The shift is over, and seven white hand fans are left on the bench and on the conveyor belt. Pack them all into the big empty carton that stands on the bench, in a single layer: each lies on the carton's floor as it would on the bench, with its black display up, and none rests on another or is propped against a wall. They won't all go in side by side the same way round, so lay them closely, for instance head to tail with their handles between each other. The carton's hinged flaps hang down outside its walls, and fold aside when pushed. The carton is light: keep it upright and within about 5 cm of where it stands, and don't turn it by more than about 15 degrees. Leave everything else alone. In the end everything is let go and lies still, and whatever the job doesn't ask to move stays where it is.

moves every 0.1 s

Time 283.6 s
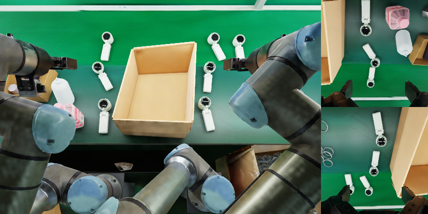C568 R563630335501589546400500503088 L419630337497588548400498498087

R502508504499498500500
R507531513495492498500
R511565524490483497500
R508598530486475495500
R499621529483470495500
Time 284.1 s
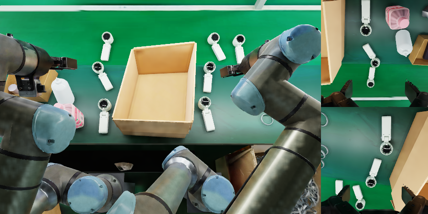C568 R566655344497594535402504481088 L419630337497588548400498498087

R486632520482467494500
R475631508482466495500
R469618495485468495500
R471593488488474497500
R480560488492483498500
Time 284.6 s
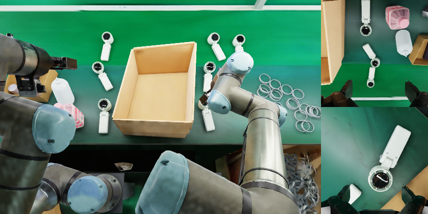C568 R555707344494599509422501438088 L419630337497588548400498498087

R491527494496492499500
R497507498
hold
hold
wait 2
R499506500500500500489
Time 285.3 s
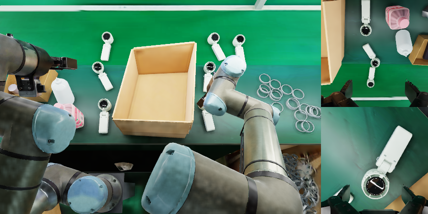C568 R553711343494600507425500434088 L419630337497588548400498498087

R499512501500500500489
R499514501500500500489
R499513501
R499513500
R499513500
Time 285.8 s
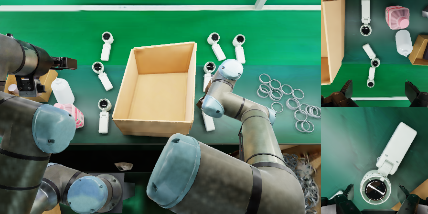C568 R553716344495600507425500434077 L419630337497588548400498498087

R499512500
R499510501
R500509501
R500507501
R500506500
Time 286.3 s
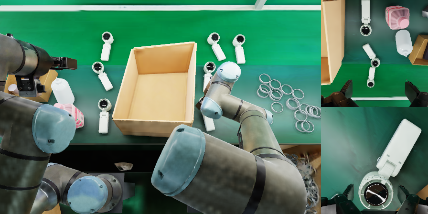C568 R553720344495600507425500434077 L419630337497588548400498498087

R500504500500500500460
R500502500500500500460
R500500500500500500460
R500500500499500500460
R500494500499500500460
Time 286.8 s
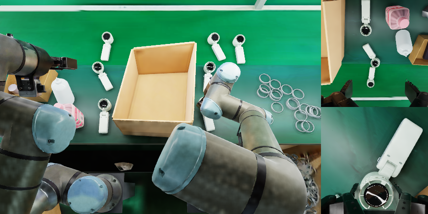C568 R553721344495600507425500434060 L419630337497588548400498498087

R500488500500500500460
R500483500
R500483501
R501489501
R501495501
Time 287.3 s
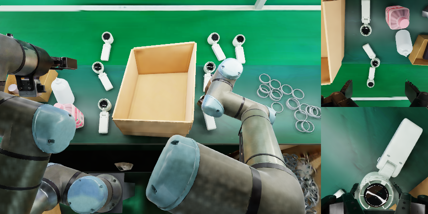C568 R553715344495600507425500434060 L419630337497588548400498498087

hold
hold
R501494505
R503478515500498500490
R504453529500496500490
R503428539500493500490
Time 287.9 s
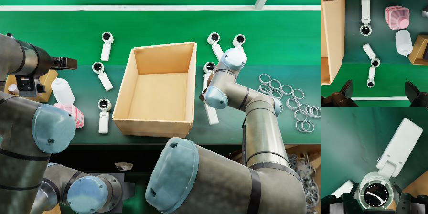C568 R554705350494600506427500432060 L419630337497588548400498498087

R500410540501492500490
R495398535501491500490
R490396525501491499490
R487402516501491499490
R487421506501493499490
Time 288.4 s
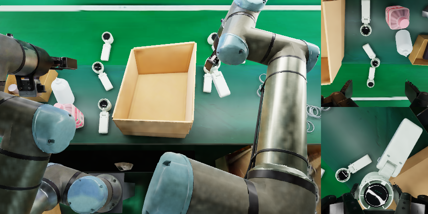C568 R550661362494600507437502423060 L419630337497588548400498498087

R490448501501496500490
R494477500
R498494500
hold
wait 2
R487499504500499500490
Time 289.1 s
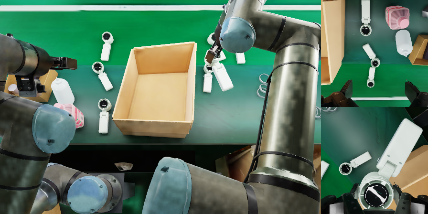C568 R548652362494600507439502421060 L419630337497588548400498498087

R456499510499497500490
R416499515499495500490
R390500512499494500490
R391500504500494500490
R420500499500496500490
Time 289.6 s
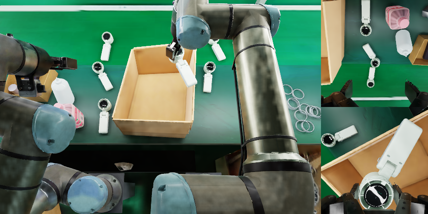C568 R510651365493600506445501417060 L419630337497588548400498498087

R462500498
R491500500
hold
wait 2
R499508501500498500490
R494528502500492500490
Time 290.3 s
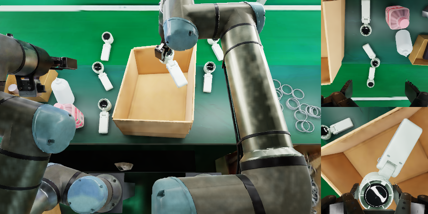C568 R504653365493600506447502415060 L419630337497588548400498498087

R488557501499484500490
R482582496499476500490
R480597487499471500490
R479603476499468500490
R480599467499469500490
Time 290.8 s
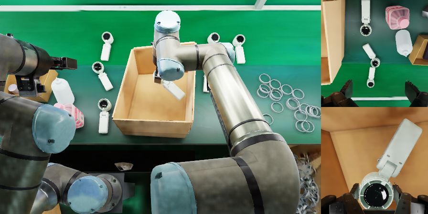C568 R496691360492600502484501401060 L419630337497588548400498498087

R483587463499472500490
R487567465499478500490
R492543475499485500490
R496519487500493501490
R499505497
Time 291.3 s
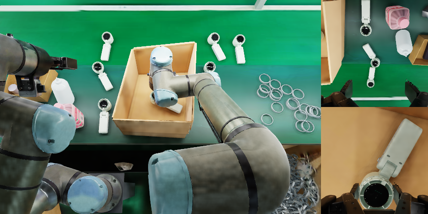C568 R493714349491600499510500401060 L419630337497588548400498498087

hold
hold
hold
R499504500
R499508500
R499510499
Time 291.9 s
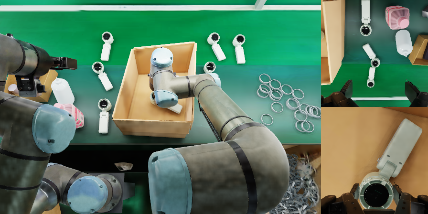C568 R492715349491600500510500401060 L419630337497588548400498498087

R500507499
R500505499
R500505499
R500504499499500500514
R499502499499500500509
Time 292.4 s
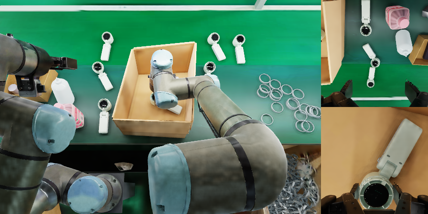C568 R493717349491600499510500401062 L419630337497588548400498498087

R500495500500500500509
R501488500500500500505
R501483500
R501483500
R501490500
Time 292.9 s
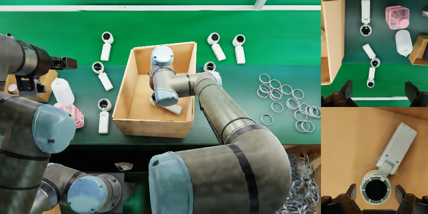C568 R493712349491600499510500401069 L419630337497588548400498498087

R501495500
hold
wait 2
R504490508501501500500
R518464527504505500500
R538428551509510500500
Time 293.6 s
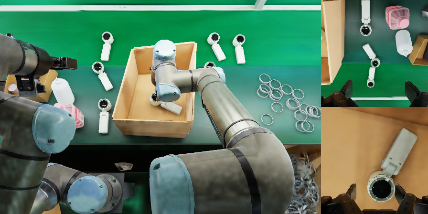C568 R497704354491600502507503400069 L419630337497588548400498498087

R560393563513514500500
R575369559515516499500
R552411533509510499500
R553409521509510499500
R554407509509510498500
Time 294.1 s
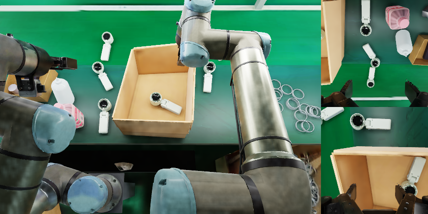C568 R522659374494598521488520403069 L419630337497588548400498498087

R565385507512513498500
R540427497507509498500
R518467497503504499500
R504493499
hold
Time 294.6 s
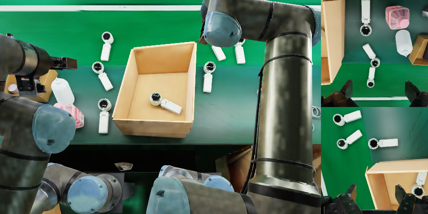C568 R536634375498595530479529406069 L419630337497588548400498498087

hold
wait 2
R502506504
R509522514500500501500
R520546526
R530570536499501503500
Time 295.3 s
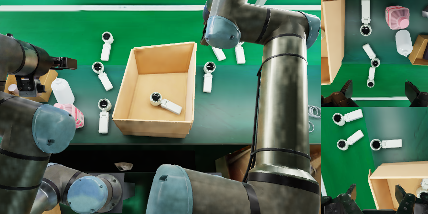C568 R540644381497595530479529407069 L419630337497588548400498498087

R536588538499501503500
R540601534499501504500
R540606525499501504500
R539605515499501504500
R534598506500501504500
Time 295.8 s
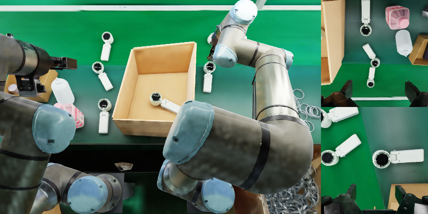C568 R558688394492595529476526407069 L419630337497588548400498498087

R527584499500501503500
R519565496
R511541496
R504519497
R500505499
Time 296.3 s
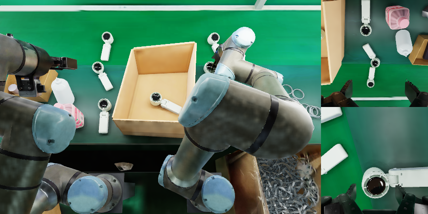C568 R565710393491595529474526407069 L419630337497588548400498498087

hold
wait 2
R499507501500500501507
R499512503500500501507
R499514504500500501507
R499513504
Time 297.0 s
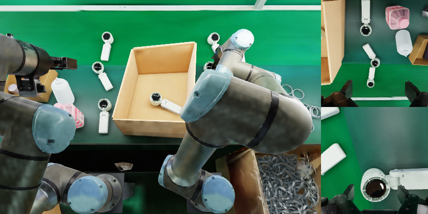C568 R564714394490595529474526407076 L419630337497588548400498498087

R498512504
R498512504
R499511503
R499510503
R499508502
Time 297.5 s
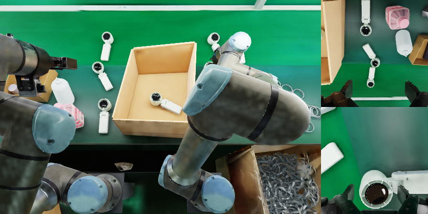C568 R564718395490595529474526407076 L419630337497588548400498498087

R498506502
R499505502
R499504501500500500460
R500502501500500500460
R500500500500500500460
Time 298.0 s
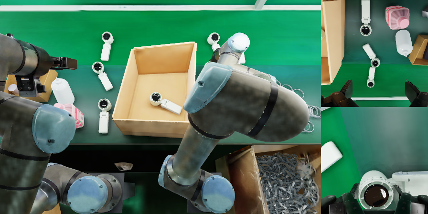C568 R564720396490595529474526407060 L419630337497588548400498498087

R500500500500500500460
R499494500500500500460
R499488500500500500460
R500482500
R500482500
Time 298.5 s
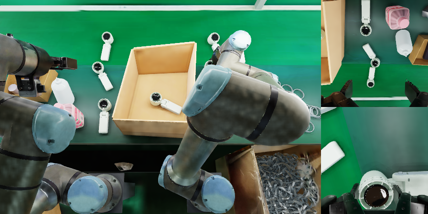C568 R564716395490595529474525407060 L419630337497588548400498498087

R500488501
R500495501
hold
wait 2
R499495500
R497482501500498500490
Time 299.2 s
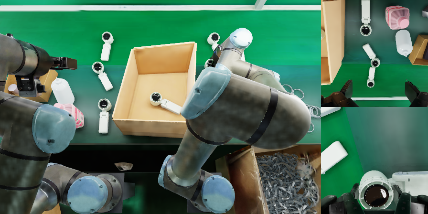C568 R563713396490595529474525407060 L419630337497588548400498498087

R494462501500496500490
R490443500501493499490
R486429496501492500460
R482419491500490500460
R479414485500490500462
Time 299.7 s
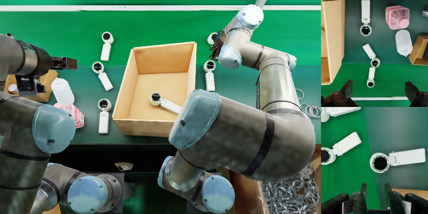C568 R558685394486595527485525404025 L419630337497588548400498498087

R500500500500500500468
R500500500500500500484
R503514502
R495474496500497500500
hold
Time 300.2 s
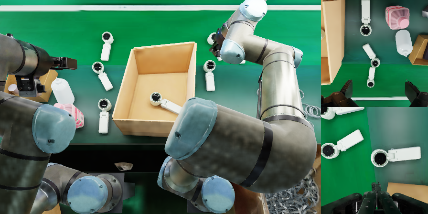C568 R557681393486595527487525404001 L419630337497588548400498498087

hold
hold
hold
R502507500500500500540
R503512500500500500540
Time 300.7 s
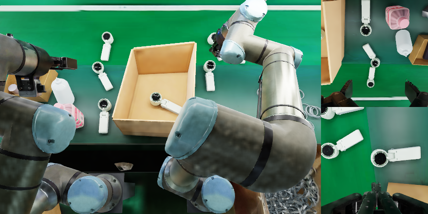C568 R557683393486595527487525404008 L419630337497588548400498498087

R504516501500500500540
R504516501500499500540
R505517501500499500540
R505517501500499500531
R504514501500500500519
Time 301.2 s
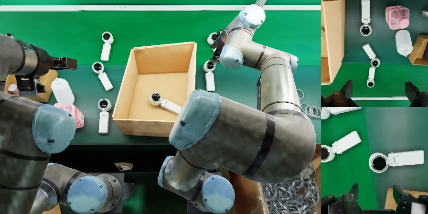C568 R559690393485595527488525404066 L419630337497588548400498498087

R504514501500500500507
R504514500
R504516501
R504516501
R504516501
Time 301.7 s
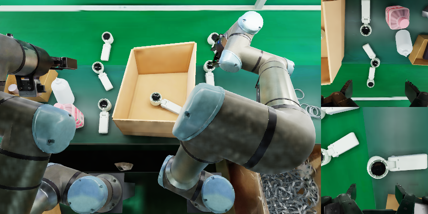C568 R561696394485595527487525404069 L419630337497588548400498498087

R505515500
R504513501
R503509501
R502508501
R502508500
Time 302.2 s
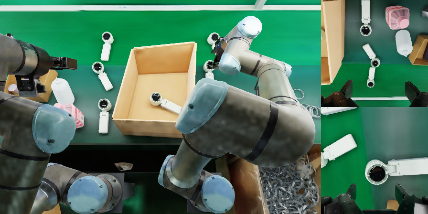C568 R563701394485595527487525404069 L419630337497588548400498498087

R502510500500499499500
R502509500
R503508501
R502507501
R502507501
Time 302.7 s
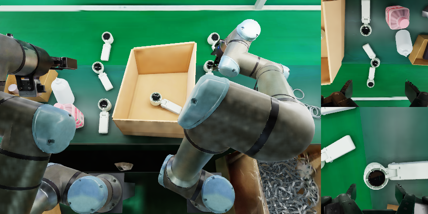C568 R563705394486595527489525404069 L419630337497588548400498498087

R502506500
R502505500
R502505500
R501504500
R501504500
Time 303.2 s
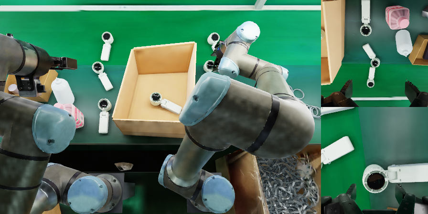C568 R564707394486595527489525404069 L419630337497588548400498498087

R501503500
R501504501
R501503500
R501503500
R501503500
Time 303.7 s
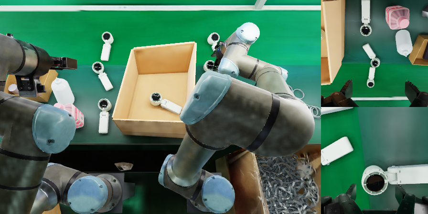C568 R565708394486595527489525404069 L419630337497588548400498498087

R501503501
R501503500
R501503500
R501503500
R500503501
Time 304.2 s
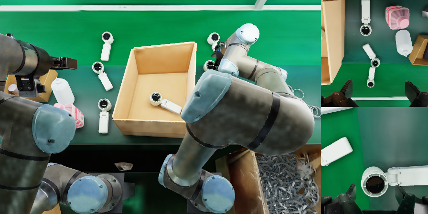C568 R565710394486595527489525404069 L419630337497588548400498498087

R501503500
R500502500
hold
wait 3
R499506502501499500507
R498512504501499500507
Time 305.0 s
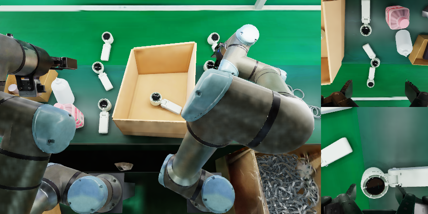C568 R565711395486595527489526404073 L419630337497588548400498498087

R498514504500499500507
R498513504
R498512504
R498511504
R499510504
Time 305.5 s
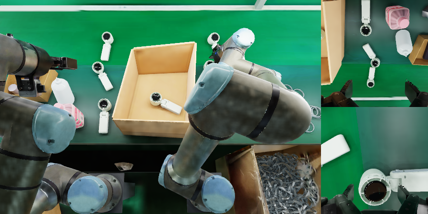C568 R564717396486595527489526404077 L419630337497588548400498498087

R499509503
R499507502
R499505502
R499505501
R499504501500500500460
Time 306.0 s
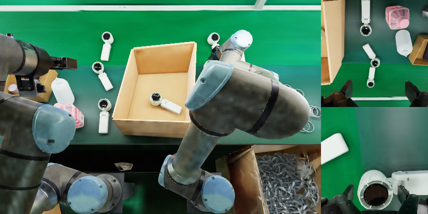C568 R564720397486595527489526404076 L419630337497588548400498498087

R500501500500500500460
R500500500500500500460
R500500500500500500460
R500494500500500500460
R500488499500500500460
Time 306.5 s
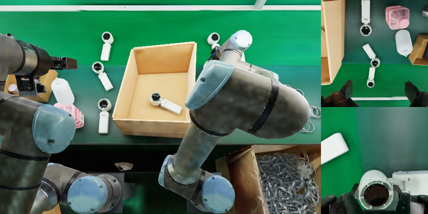C568 R563719397486595527489526404060 L419630337497588548400498498087

R500482500
R501481501
R501487501
R501493501
R501498501
